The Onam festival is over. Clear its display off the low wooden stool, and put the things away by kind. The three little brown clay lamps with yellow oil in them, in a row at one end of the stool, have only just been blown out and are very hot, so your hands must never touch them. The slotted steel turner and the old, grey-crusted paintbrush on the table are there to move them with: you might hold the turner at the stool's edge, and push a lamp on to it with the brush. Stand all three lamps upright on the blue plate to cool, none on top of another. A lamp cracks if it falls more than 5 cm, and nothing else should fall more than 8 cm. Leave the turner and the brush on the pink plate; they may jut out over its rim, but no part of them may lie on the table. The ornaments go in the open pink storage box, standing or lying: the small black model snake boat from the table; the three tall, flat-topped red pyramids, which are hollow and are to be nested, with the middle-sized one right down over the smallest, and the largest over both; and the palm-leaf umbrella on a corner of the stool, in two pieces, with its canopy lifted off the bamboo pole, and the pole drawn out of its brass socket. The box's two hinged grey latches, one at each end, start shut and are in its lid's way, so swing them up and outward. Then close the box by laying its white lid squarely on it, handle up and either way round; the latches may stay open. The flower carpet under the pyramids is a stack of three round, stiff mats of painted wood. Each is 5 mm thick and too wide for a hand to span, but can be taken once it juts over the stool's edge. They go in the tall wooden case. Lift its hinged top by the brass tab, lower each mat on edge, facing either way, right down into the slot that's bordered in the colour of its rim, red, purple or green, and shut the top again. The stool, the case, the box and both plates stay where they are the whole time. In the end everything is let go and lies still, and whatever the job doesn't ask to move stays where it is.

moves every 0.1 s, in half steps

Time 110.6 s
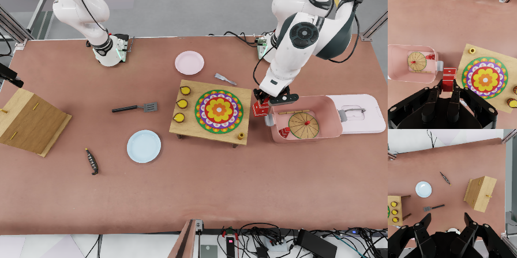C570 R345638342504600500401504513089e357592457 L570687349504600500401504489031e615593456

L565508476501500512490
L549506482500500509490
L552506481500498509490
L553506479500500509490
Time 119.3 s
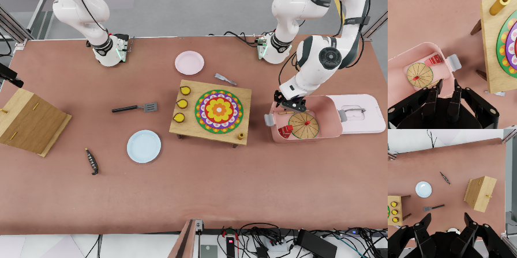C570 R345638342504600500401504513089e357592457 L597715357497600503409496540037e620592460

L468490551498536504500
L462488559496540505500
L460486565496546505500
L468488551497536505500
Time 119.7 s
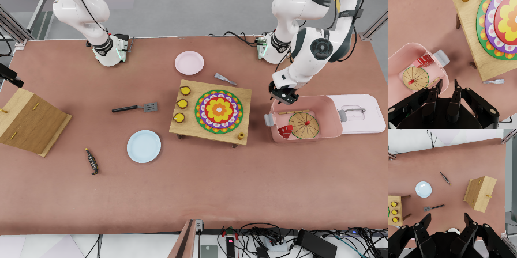C570 R345638342504600500401504513089e357592457 L591714366496600503418495557037e620591467

L465486558497540505500
L460484563497544505500
L467488550496536505500
L461486557496540505500
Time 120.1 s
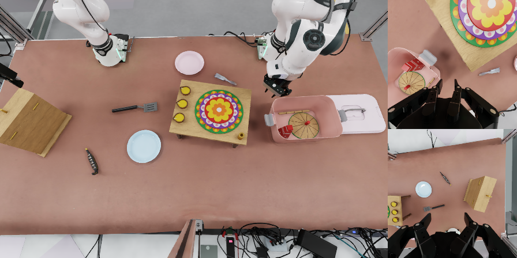C570 R345638342504600500401504513089e357592457 L586713374495600504430494571037e621592474

L458484564496544505500
L467486550496536505500
L463484558496540505500
L459484562495544506500
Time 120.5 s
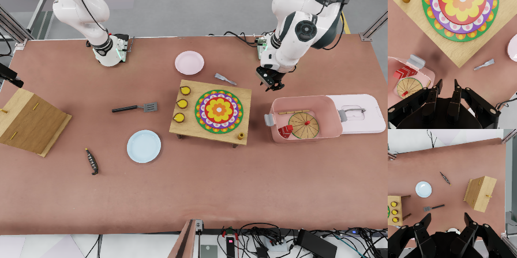C570 R345638342504600500401504513089e357592457 L581712382495600505443493582037e622592480

L467486550496538505500
L462490555495540506500
L459492560495546506500
L453504568496552509500
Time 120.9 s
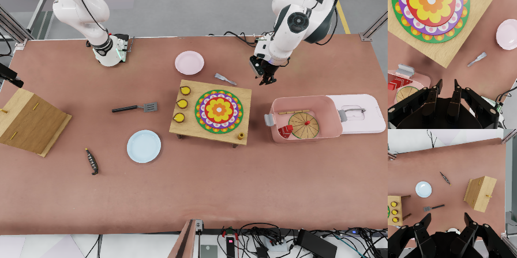C570 R345638342504600500401504513089e357592457 L574711392494600505463493593037e626593486

L452514572494556508500
L453528568494558508500
L454538562491558509500
L455550556490558511500
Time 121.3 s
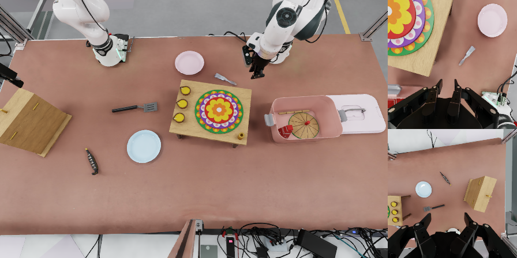C570 R345638342504600500401504513089e357592457 L567716403493599507491492599037e630594489

L457558552492558512500
L458564549492556512500
L458570546493556510500
L466554528494542508500
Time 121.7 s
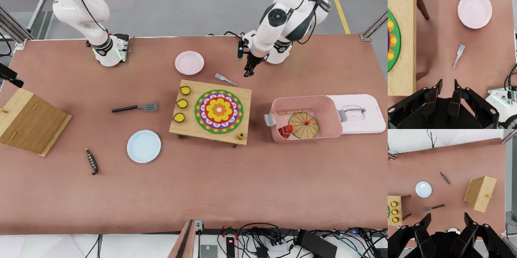C570 R345638342504600500401504513089e357592457 L563724413491599507518495598037e631594487

L466554524495538506500
L464552518496536507500
L464552518496536507500
L472542513497528505500
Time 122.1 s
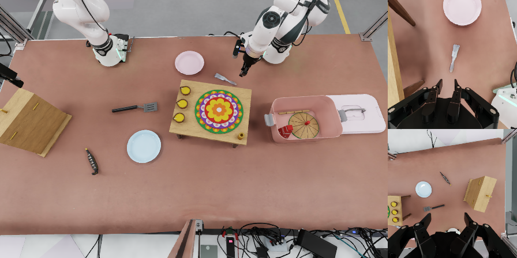C570 R345638342504600500401504513089e357592457 L559731417490599506534497594037e630593483

L475538510498524504500
L475532506498522504500
L475530506497520505500
L478528505499518506500
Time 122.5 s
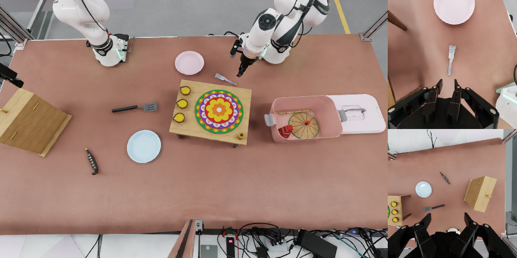C570 R345638342504600500401504513089e357592457 L557735420490599507543498590037e627592479

L480528504499516506500
L481526502498516504500
L482524500498516504500
L481524502498516504500
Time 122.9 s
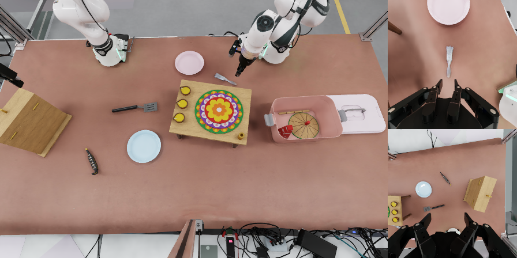C570 R345638342504600500401504513089e357592457 L556737422489599508548498588037e626592476

L483520498498512504500
L487516496498508504500
L488512492498506504500
L488508492498506504500
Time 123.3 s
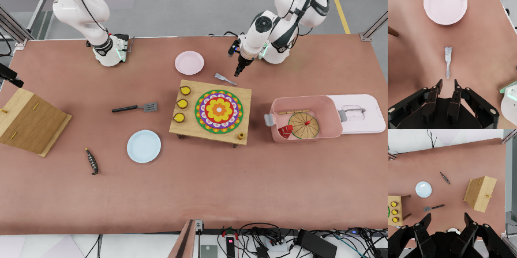C570 R345638342504600500401504513089e357592457 L556739423490599508550498586037e624592475

L488508492498504504500
L488508492498504504500
L490508493
L494506495
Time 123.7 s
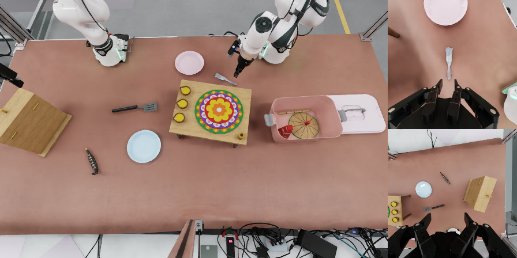C570 R345638342504600500401504513089e357592457 L555740422488599507552500586037e624592474

L495504496
L495500497
L495496497
L496496498
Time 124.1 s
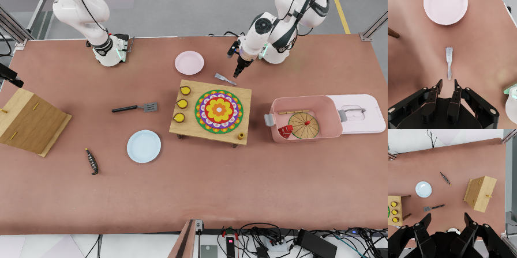C570 R345638342504600500401504513089e357592457 L555740421488599507552500585037e623591472

L498496499
hold
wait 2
L496528505
L492558507
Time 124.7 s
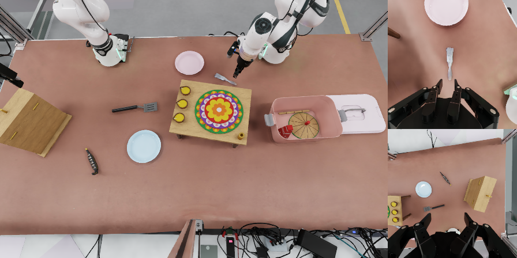C570 R345638342504600500401504513089e357592457 L554740421488599507552500585037e623591472

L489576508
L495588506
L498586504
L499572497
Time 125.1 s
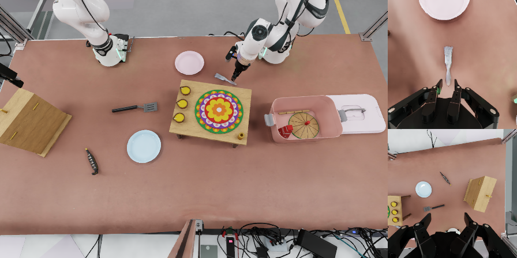C570 R345638342504600500401504513089e357592457 L553751423488599508552500586037e611593462

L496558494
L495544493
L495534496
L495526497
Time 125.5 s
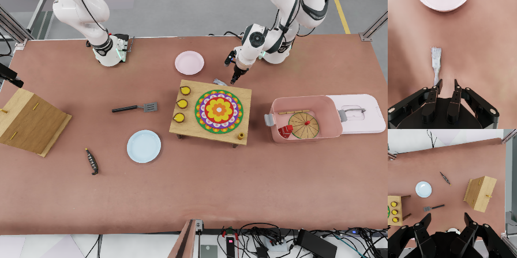C570 R345638342504600500401504513089e357592457 L553758422488599509552499586037e602595456

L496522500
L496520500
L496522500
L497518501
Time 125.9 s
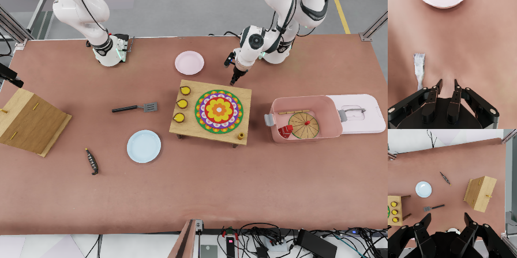C570 R345638342504600500401504513089e357592457 L553760423488599508552499586037e599596454

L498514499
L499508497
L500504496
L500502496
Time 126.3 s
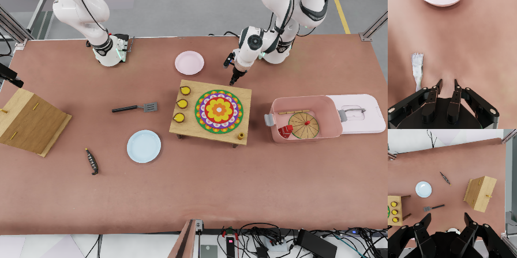C570 R345638342504600500401504513089e357592457 L552762423489599508552499585037e597597452

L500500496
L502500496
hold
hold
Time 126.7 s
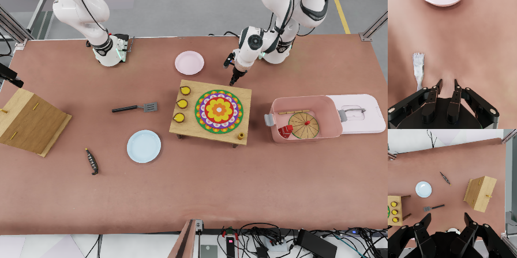C570 R345638342504600500401504513089e357592457 L552762422488599508552500585037e597597452

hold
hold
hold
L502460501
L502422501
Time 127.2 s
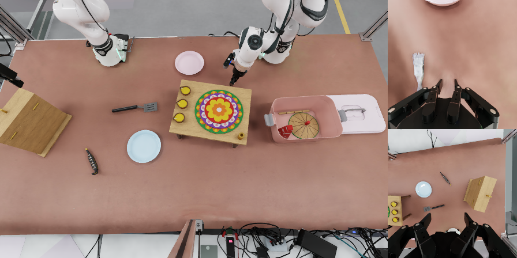C570 R345638342504600500401504513089e357592457 L552762422489599507553500585037e598597453

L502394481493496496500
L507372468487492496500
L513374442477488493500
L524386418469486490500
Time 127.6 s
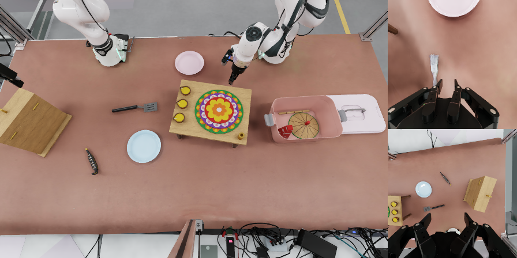C570 R345638342504600500401504513089e357592457 L549748414491600500550504586037e610593460

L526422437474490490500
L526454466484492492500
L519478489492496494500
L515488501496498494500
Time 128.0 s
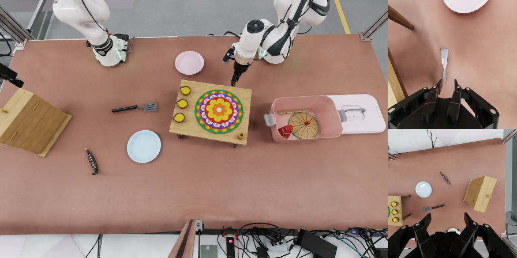C570 R345638342504600500401504513089e357592457 L551741408492599492548510587037e615592466

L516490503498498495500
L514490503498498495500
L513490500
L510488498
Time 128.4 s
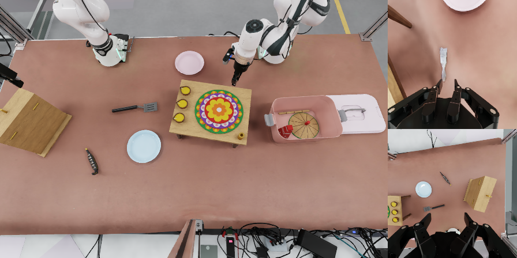C570 R345638342504600500401504513089e357592457 L552741409495600492547509588037e616592467

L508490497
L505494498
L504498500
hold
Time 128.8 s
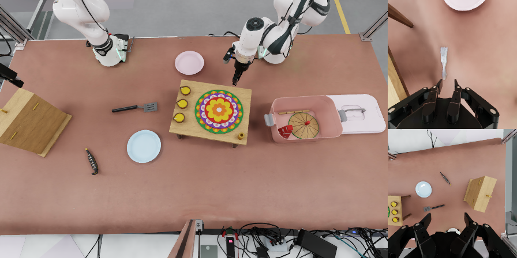C570 R345638342504600500401504513089e357592457 L552740408495599491547510588037e617592468

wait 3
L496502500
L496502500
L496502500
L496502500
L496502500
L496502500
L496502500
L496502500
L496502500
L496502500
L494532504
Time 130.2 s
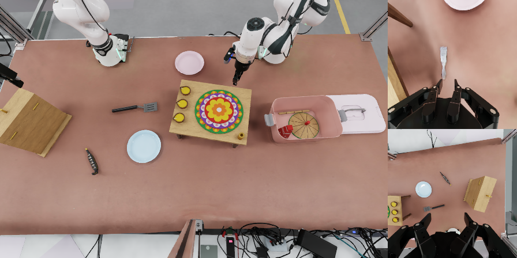C570 R345638342504600500401504513089e357592457 L553740408495599491547510587037e617592467

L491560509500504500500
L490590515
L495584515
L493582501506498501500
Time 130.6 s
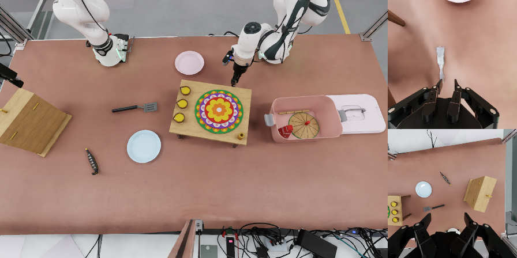C570 R345638342504600500401504513089e357592457 L552748410495599490550512586037e611593459

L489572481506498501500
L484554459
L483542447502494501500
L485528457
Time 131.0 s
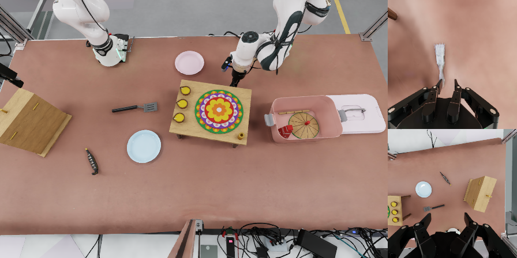C570 R345638342504600500401504513089e357592457 L551756406495599491551510586037e605596448

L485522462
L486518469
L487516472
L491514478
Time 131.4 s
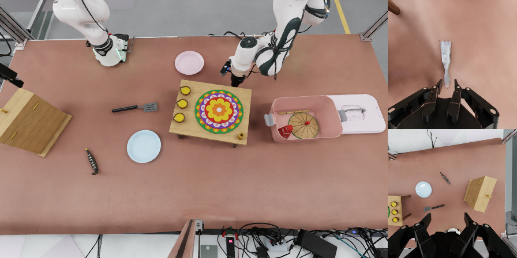C570 R345638342504600500401504513089e357592457 L550757401495599490550511586037e603598444

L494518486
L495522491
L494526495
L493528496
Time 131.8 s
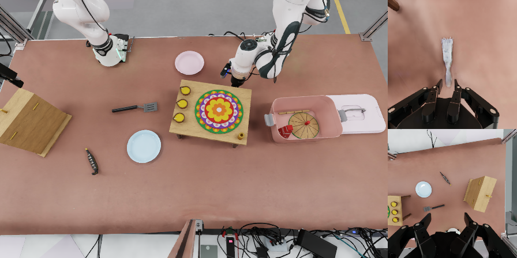C570 R345638342504600500401504513089e357592457 L551759399496599490550511586037e602599441

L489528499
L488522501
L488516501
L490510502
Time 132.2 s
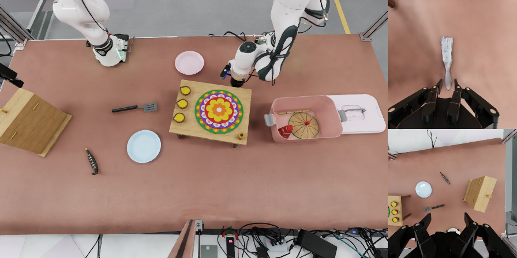C570 R345638342504600500401504513089e357592457 L550762399496599491550510586037e600600439

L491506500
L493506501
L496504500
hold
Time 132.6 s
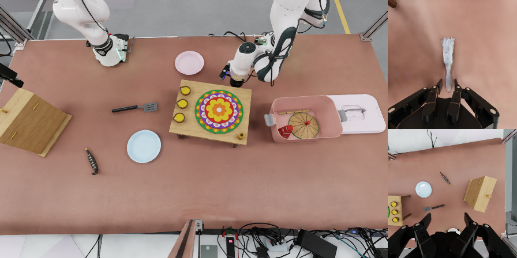C570 R345638342504600500401504513089e357592457 L549762399495599491549510587037e599601438

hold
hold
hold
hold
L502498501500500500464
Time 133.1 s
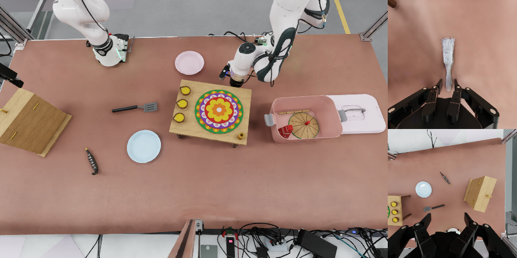C570 R345638342504600500401504513089e357592457 L549763399495599491549510587036e599601438

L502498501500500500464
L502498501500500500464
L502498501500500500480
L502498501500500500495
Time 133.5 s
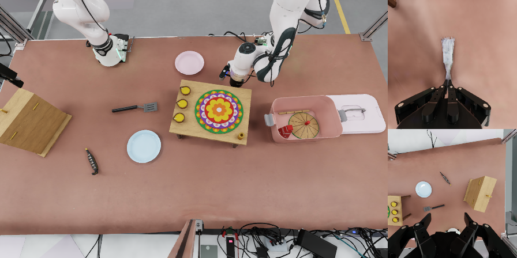C570 R345638342504600500401504513089e357592457 L549763399495599491549510587006e599601438

L502498501500500500495
L502498501500500500495
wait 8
R514524509499488497460
R529550518498476495460
R536562522497470492460
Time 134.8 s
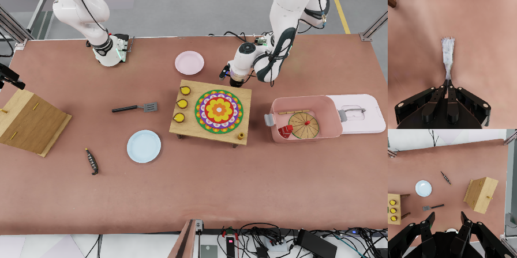C570 R346641342504600500400504508065e357592458 L549763399495599491549510587006e599601438

R549574533496464489473
R553576541495460487488
R551566545493464488500
R552568548493462488500
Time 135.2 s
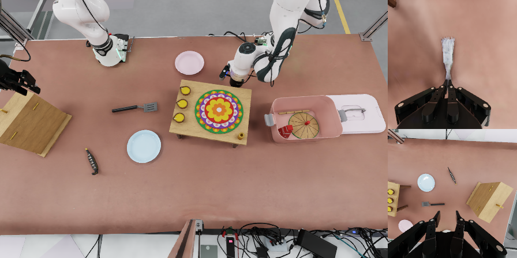C570 R352652345508600501401508490046e357592462 L549763399495599491549510587006e599601438

R554570549491460487500
R551566545491464487500
R553570546492462485500
R554572544492460485500
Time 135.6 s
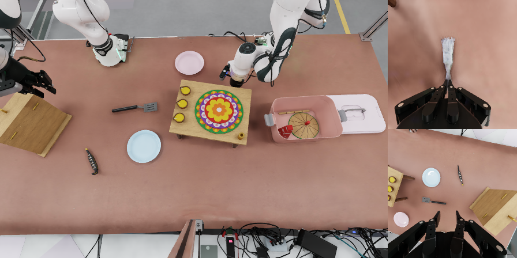C570 R358663349512599501405512472046e357591467 L549763399495599491548510587006e599601438

R549564542491464487500
R551566541491464487500
R552568543489462486500
R550562540491464487500
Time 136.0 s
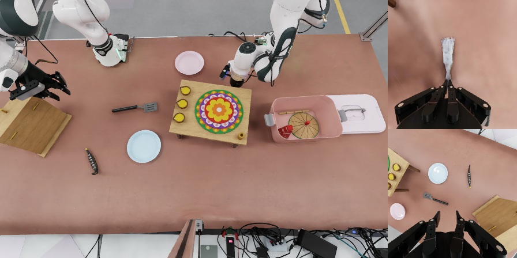C570 R364674353517599502412516455046e356591471 L549762399495599491548510587006e599601438

R551564542489464486500
R551566542490462484500
R547560541489466486500
R547562541489464486500
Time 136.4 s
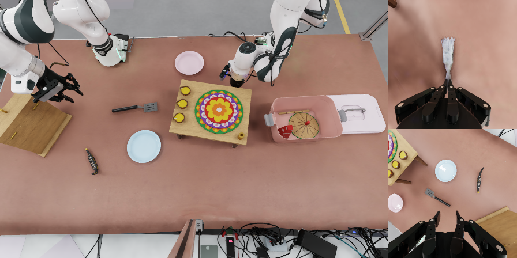C570 R370685357521598503423518439046e356591472 L549762399495599491549510587006e599601438

R551564542487462485500
R548558539487466485500
R550562540487464485500
R550564540486464484500
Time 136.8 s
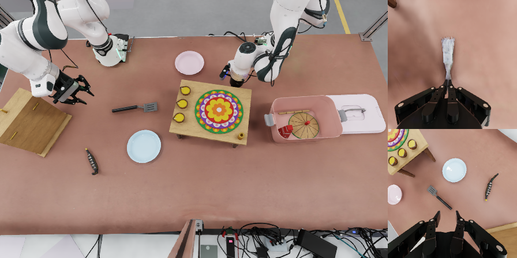C570 R377695361525597503436519426046e356591473 L549762399495599491549510587006e599601438

R546556538487466485500
R546560538486466484500
R548562539486464484500
R545558535485468486500
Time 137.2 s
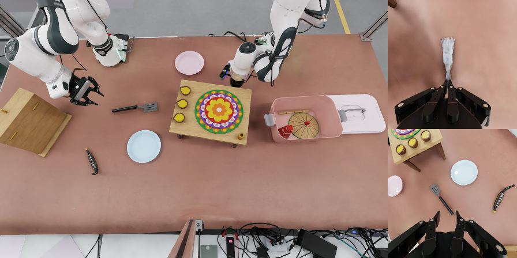C570 R383706366531595503451518415046e355591473 L549762399495599491549510587006e599601438

R545562535485466486500
R548568534485464486500
R544562528486468487500
R544570528486466487500
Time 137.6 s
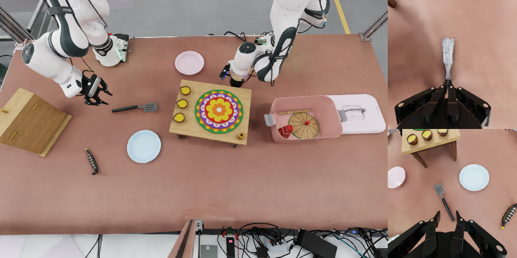C570 R389715371536593502468514406046e355591471 L549762399495599491549510587006e599601438

R545576526486466487500
R542572523487468489500
R541578525487466489500
R540576522487466489500
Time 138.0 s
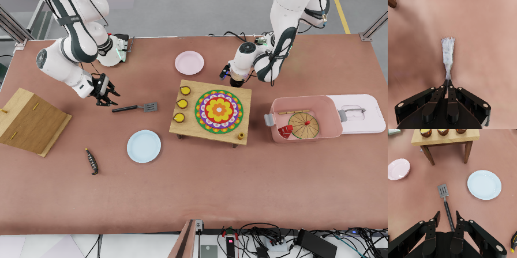C570 R396725375541591503485510402046e356591466 L549762399495599491549510587006e599601438

R537572520487468489500
R525554512492478494500
R520548510493482496500
R519538507491484496500
